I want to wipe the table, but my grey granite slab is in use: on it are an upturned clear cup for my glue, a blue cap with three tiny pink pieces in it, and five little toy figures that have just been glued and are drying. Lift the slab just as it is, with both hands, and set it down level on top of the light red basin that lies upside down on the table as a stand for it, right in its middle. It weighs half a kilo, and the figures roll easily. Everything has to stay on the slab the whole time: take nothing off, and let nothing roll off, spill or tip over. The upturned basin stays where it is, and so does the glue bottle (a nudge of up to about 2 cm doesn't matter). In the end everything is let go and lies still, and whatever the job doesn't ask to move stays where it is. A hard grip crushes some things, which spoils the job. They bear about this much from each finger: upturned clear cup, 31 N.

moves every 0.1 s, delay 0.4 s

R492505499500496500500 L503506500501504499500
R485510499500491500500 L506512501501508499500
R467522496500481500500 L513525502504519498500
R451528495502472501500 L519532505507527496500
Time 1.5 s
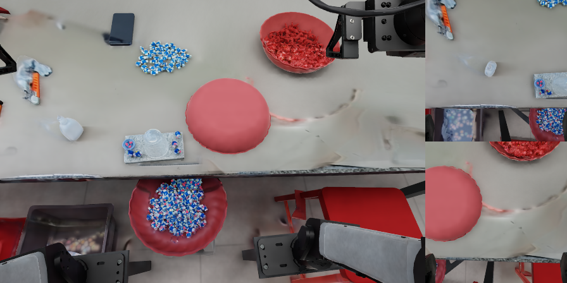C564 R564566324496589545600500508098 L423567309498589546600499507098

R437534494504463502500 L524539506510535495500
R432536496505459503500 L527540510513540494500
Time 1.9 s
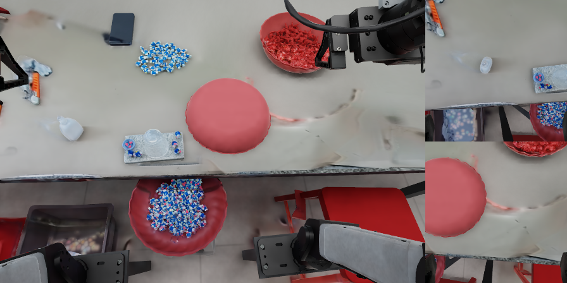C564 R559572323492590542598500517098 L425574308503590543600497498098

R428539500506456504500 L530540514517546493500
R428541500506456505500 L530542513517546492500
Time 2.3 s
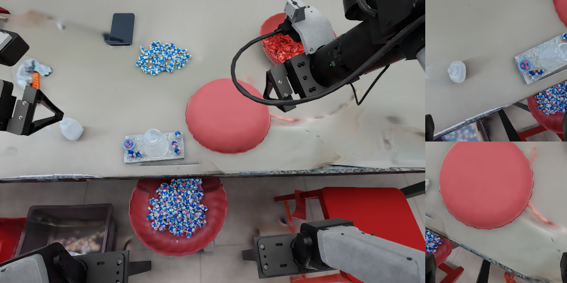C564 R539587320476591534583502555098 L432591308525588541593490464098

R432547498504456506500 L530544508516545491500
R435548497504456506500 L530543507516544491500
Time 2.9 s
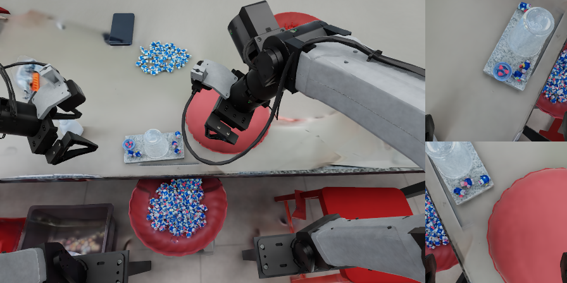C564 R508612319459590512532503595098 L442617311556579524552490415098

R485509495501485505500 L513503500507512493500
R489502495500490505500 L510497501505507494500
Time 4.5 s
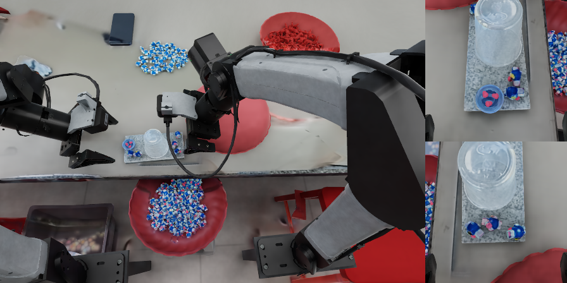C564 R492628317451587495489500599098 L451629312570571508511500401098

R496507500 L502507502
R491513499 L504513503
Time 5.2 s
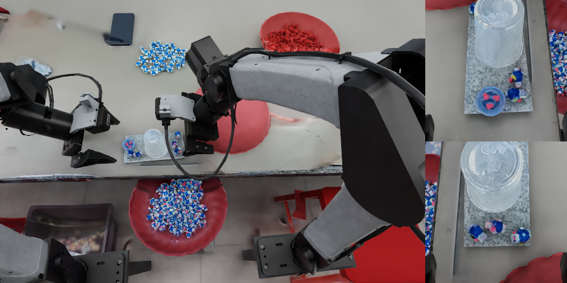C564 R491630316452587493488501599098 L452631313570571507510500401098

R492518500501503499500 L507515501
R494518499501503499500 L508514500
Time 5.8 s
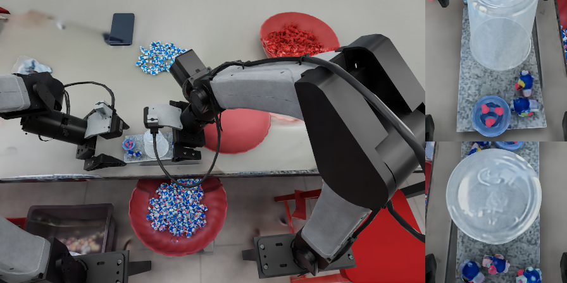C564 R484637315451587492486501599098 L456638313570572506509500400098

R500512500501503498500 L507508499
R502512500501503498500 L506507498
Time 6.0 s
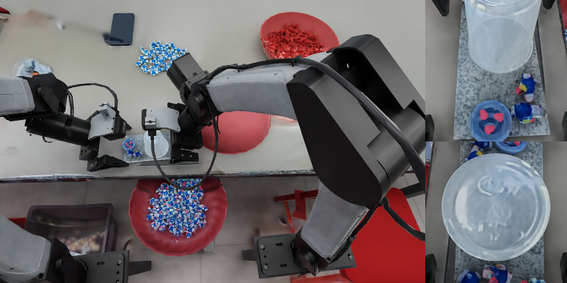C564 R482638315451587492486501599098 L457639313569572507509500400098

R503511500501503498500 L505506499
R505509500501503498500 L502504499
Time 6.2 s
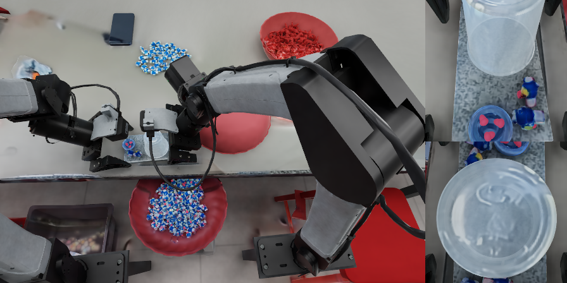C564 R481639315451587492486501599098 L458640313569572507510500400098

R505508500501502497500 L501504499
R506508500501502497500 L501503498
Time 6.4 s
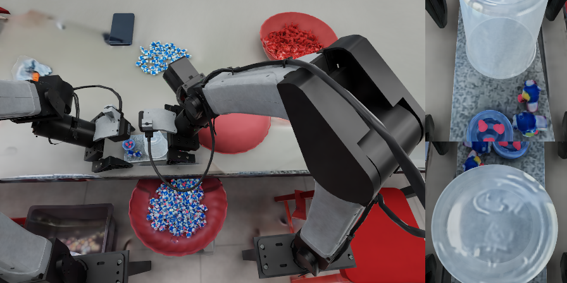C564 R481640315450586492486501599098 L459641313569572507510500400098

R506508500501502497500 L501503498
R505507500 L501503498
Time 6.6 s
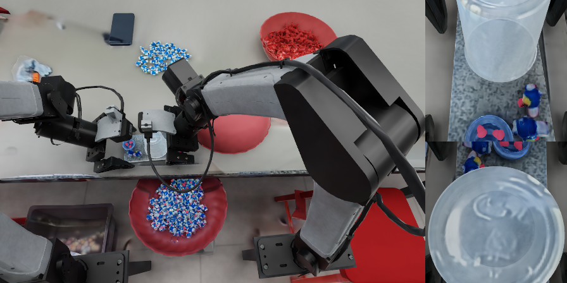C564 R480640315450586492486501599098 L459641313569572507510500400098

R503504501
R501502501
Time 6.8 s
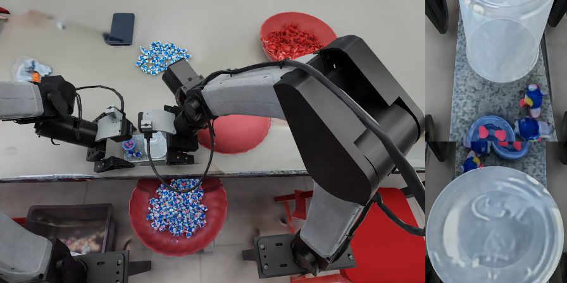C564 R480640315450586493487500599098 L459641314569572507510501401098

hold
hold
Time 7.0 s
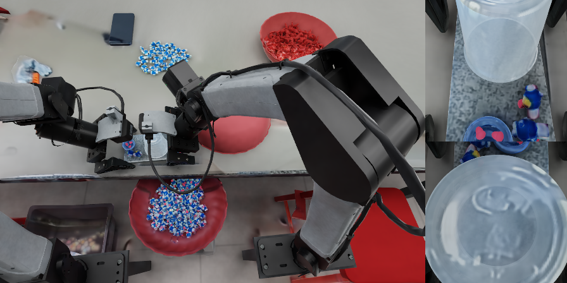C564 R481641314451587493487500599098 L459642313569572507511500401098

hold
hold
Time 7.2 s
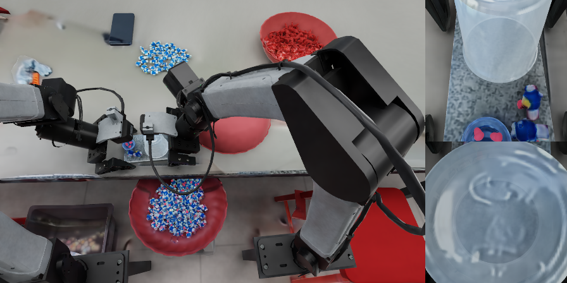C564 R482642315452588494488500599098 L460642313569571508511500401098

R500499499499500501486 L500500499500500500485
R500499499499500500486 L500499499500500500485
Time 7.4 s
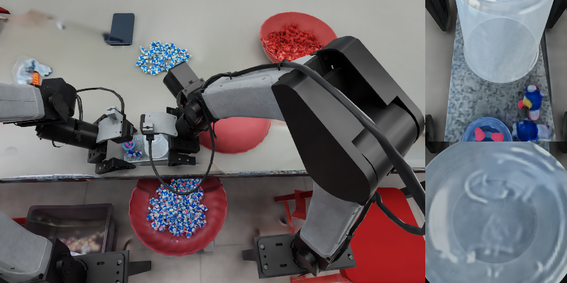C564 R482642315452588495488500599098 L460642313570571508511500401098

R500499499499500500487 L500499500500500500487
R500499500499500501494 L500499500500500500495
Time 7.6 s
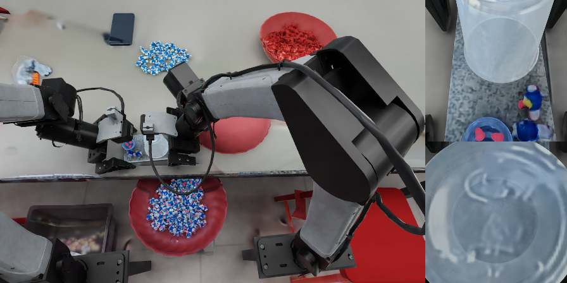C564 R482642315452588495488500599098 L460642313570571508511500401098

R500498500499500501494 L500498500500500500494
L500498500
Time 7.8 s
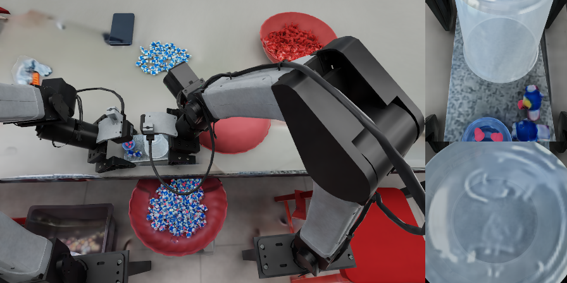C564 R482642315452588495488500599089 L460642313570571508511500401088

R500498500499500500495 L500498500500500500495
R500498500 L500498501
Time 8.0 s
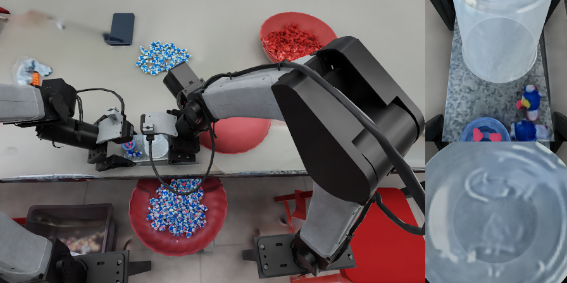C564 R482642315452588495488500599081 L460642313570571508511500401080

R500498500500500501494 L500498501500500500494
R499497500500500501495 L500498501
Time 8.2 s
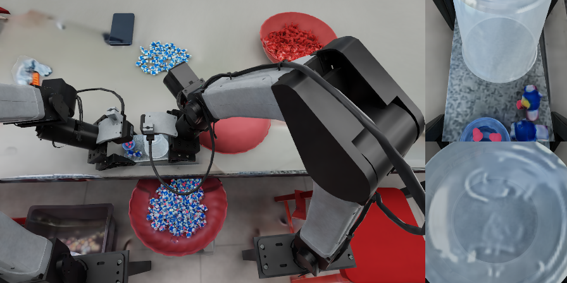C564 R482642315452588495488500599078 L460642313570571508511500401077

R499497500500500501483 L499498501500500500482
R499497499500500501484 L499498501500499500482
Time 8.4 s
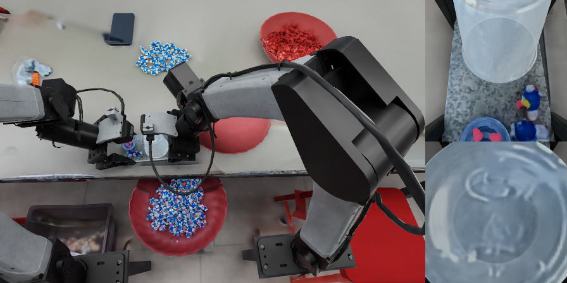C564 R482642315452588495489500599075 L460642313570571508511500401074

R500493500500500501484 L500493502500499500483
R501489500 L501489502
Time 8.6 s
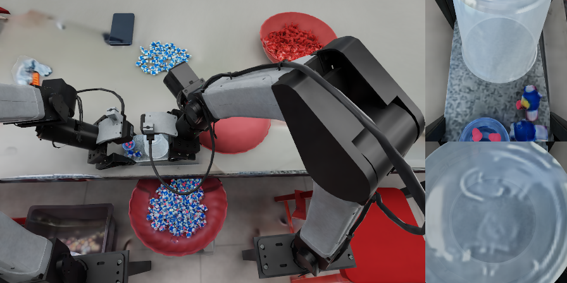C564 R482642315452588495489500599072 L460642313570571507511499401073

R505478503 L505478504
R508468504 L509468507
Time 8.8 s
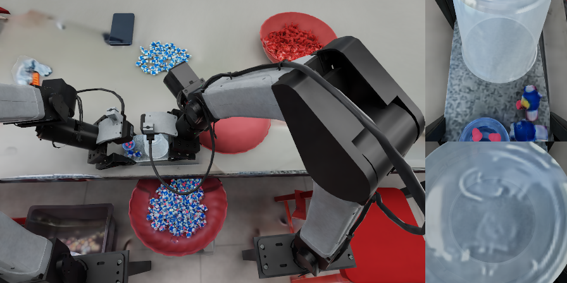C564 R482642315452588495489500599072 L460642313570571507511499401073

R517457512 L519457516
R525451519503499500490 L527451523504500500490
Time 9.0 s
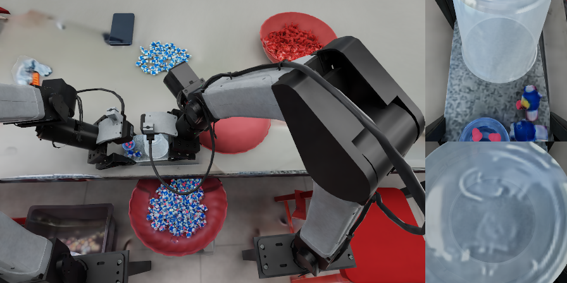C564 R482642315452588495489500599072 L460642313570571507511499401073

R535454524503499500490 L537454527504499499490
R542459525 L543459528503499499490
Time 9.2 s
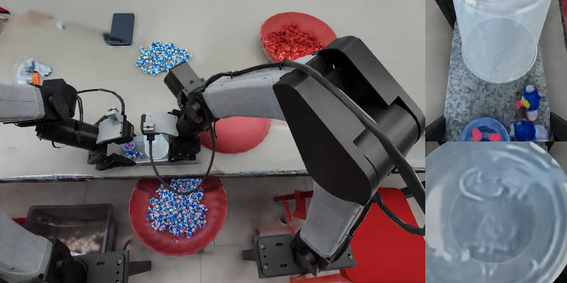C564 R482641314452588492489502599072 L460641312570572506511497401073

R547467525 L549467529
R550472528 L552471533503499499490
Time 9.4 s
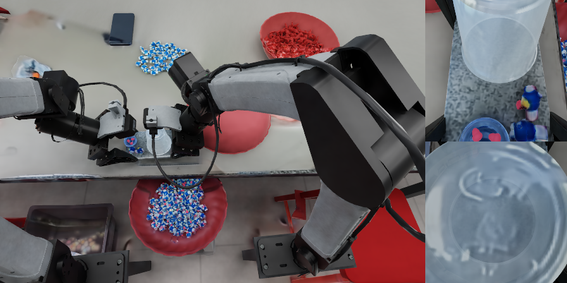C564 R485636316452587492489503599072 L463636314569572505511497401073

R553478531503499500490 L554478536504499499490
R555484533504499499490 L556485538504499498490
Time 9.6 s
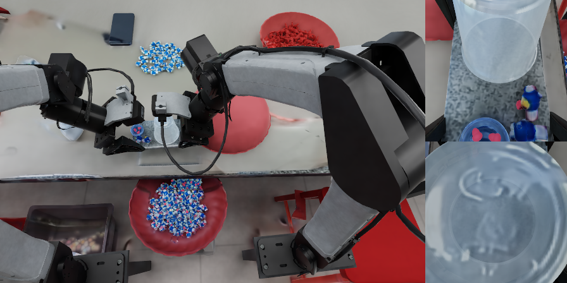C564 R491630320452587493489502599072 L469630318569572506511497401073

R553492532503499499490 L554493537504499499490
R550498532503498500490 L551498536503498499490
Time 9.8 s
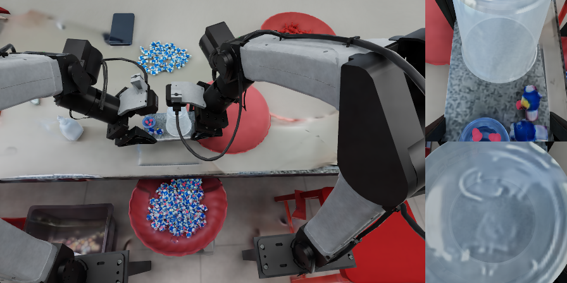C564 R498626323451587491488504599072 L476625321569572505512496401073

R543503529503498500490 L545503533503498500490
R538504527503498500490 L540505531504498499490
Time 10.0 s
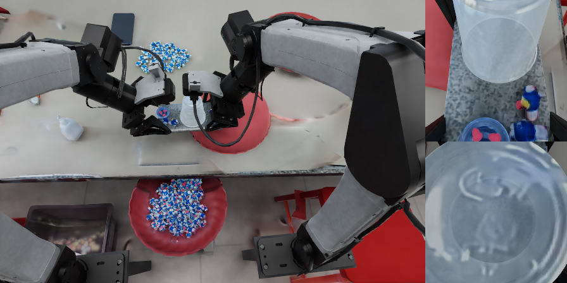C564 R507623328451587492489503599072 L485622326569572505511496401073

R528503522504498500490 L529504525504498499490
R519501518504498500490 L521502521505498499490
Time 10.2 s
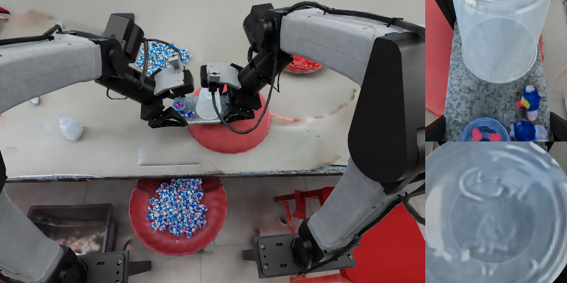C564 R516622333452587492489503599072 L494622330569572505511496401073

R511498513504498500490 L512499516505499499490
R506495510504499500490 L507497514505499499490
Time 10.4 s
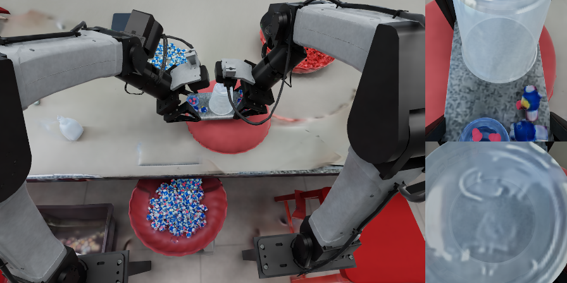C564 R523624336452587491489504599072 L501623334569572504511495401073

R503494509504499500490 L505496513505499499490
R503494508504499500490 L504496512505499499490
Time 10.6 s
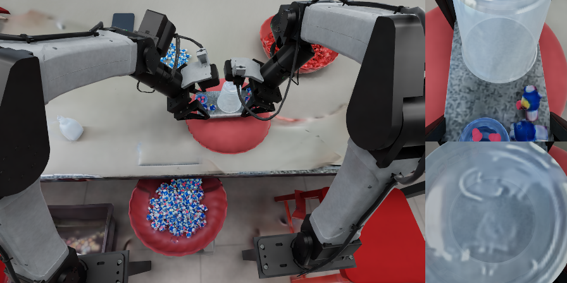C564 R527625339451587491489504599072 L505625337569572504511495401073

R503494508504499500490 L504496512505499499490
R502494508504499500490 L504496512505499499490
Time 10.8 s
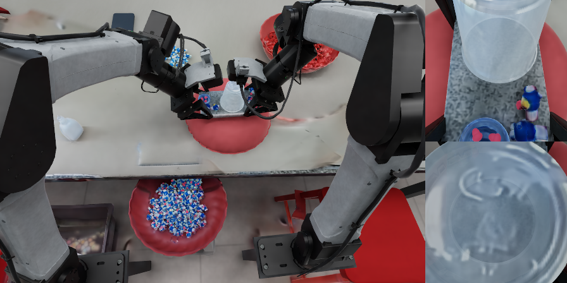C564 R529626340451587491489504599072 L507626337569572504511495401073

R502495507504499500490 L504496511504499499490
R501497504 L503498508503499500490
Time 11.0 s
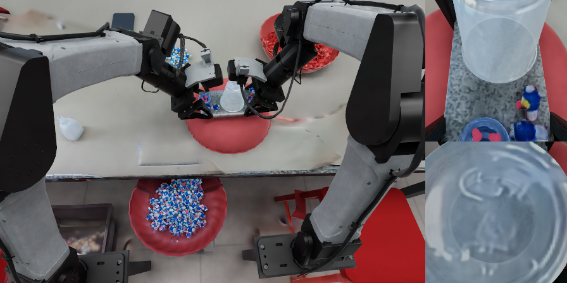C564 R529626340451587491489504599072 L507626337569572504511495401073

R500498501 L501499505
R499498500 L500499504
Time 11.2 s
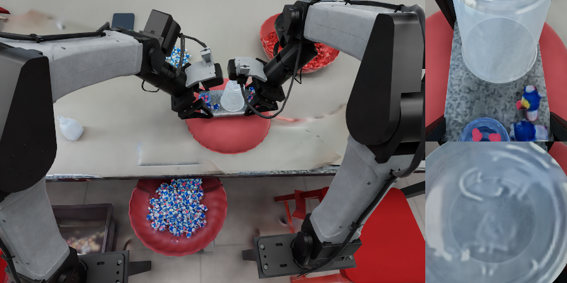C564 R529626340452587492488503599072 L507625338569572505511496401073

R498499500 L499499503
R498498499 L500499503
